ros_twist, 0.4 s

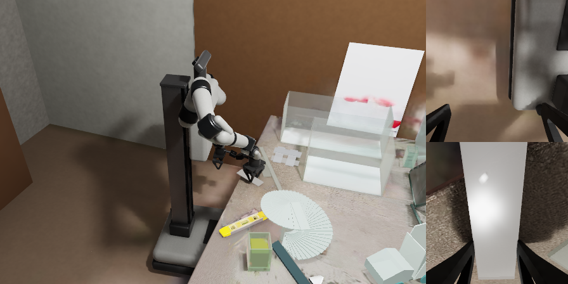R 330 -154 16, 2 0 -100, 57 82 1, 42. L 74 304 -278, 1 0 -100, 0 -100 0, 89. Base. Camera 432 -1647 1249, -17 81 -56, 98 20 0

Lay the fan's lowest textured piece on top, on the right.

right_twist: {linear: {x: 0.000, y: -0.003, z: 0.071}, angular: {x: -0.01, y: -0.01, z: 0.00}}
right_gripper: {position: 0.000}
left_twist: {linear: {x: 0.000, y: 0.000, z: 0.000}, angular: {x: 0.00, y: 0.00, z: 0.00}}
left_gripper: {position: 0.090}
cmd_vel: {linear: {x: 0.000, y: 0.000}, angular: {z: 0.000}}
